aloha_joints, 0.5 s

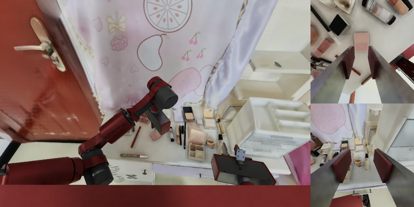R joints 100 -74 -133 -145 -34 99 40, 331 -289 167, 89 -17 -42, -18 -98 0, 40. L joints -119 -123 141 -75 -5 116 -2, 470 -3 78, 0 0 -100, -85 -53 0, 24. Torso joints 548. Base. Head 0 50. Camera 95 0 708, 65 0 -76, 0 -100 0
[-2.068, -2.140, 2.459, -1.301, -0.085, 2.032, -0.034, 0.26, 1.753, -1.295, -2.323, -2.538, -0.589, 1.736, 0.700, 0.43, 0.548, 0.000, 0.000, 0.000, 0.000, 0.872]

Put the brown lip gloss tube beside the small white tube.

[-1.884, -2.015, 2.601, -1.694, -0.052, 2.227, 0.317, 0.25, 1.753, -1.294, -2.323, -2.538, -0.589, 1.736, 0.700, 0.43, 0.548, 0.000, 0.000, -0.001, 0.000, 0.871]
